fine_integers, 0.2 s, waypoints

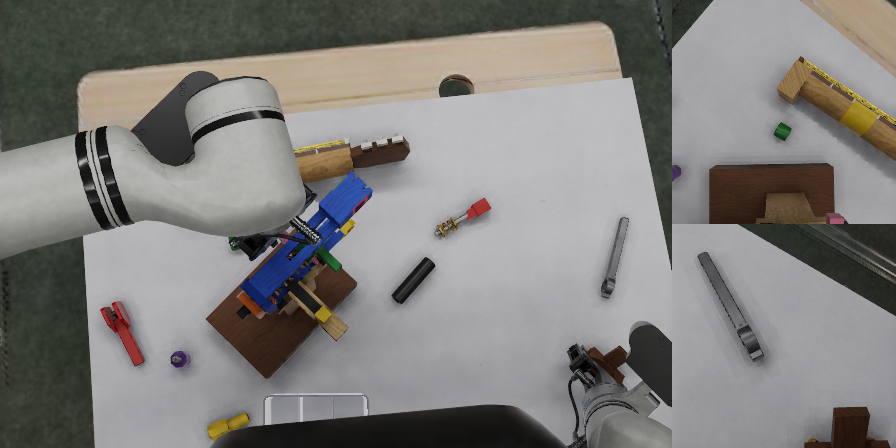R 105 -326 27, 24 -30 -92, -79 -61 0, 63. L 296 56 261, 3 1 -100, 64 -77 1, 22. Camera 147 14 1018, 19 -2 -98, -11 -99 0
10504,-32600,2729,26298,-12879,5234,6270,29582,5634,26112,29535,10595,472,2212

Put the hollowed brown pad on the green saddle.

10686,-32658,2134,26322,-12910,5250,6251,29586,5638,26108,29533,10598,484,2278
